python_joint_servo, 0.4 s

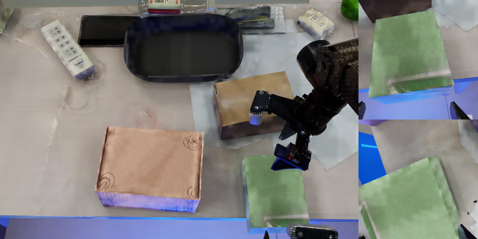R joints 7 98 81 -80 -24 -55, 269 -197 132, -20 39 -90, 84 -41 -36, 87. L joints -93 134 113 -64 -56 -75, 111 -175 110, 81 -9 -59, -21 -97 -14, 77. Camera 1 0 851, 45 -1 -89, -11 -99 -4
right.servo_j([0.119, 1.714, 1.406, -1.392, -0.419, -0.962])
right.gripper.move(0.087)
left.servo_j([-1.624, 2.347, 1.976, -1.121, -0.973, -1.308])
left.gripper.move(0.077)

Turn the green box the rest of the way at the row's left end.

right.servo_j([0.126, 1.779, 1.483, -1.475, -0.417, -0.998])
right.gripper.move(0.088)
left.servo_j([-1.642, 2.503, 2.227, -1.410, -1.037, -1.542])
left.gripper.move(0.076)
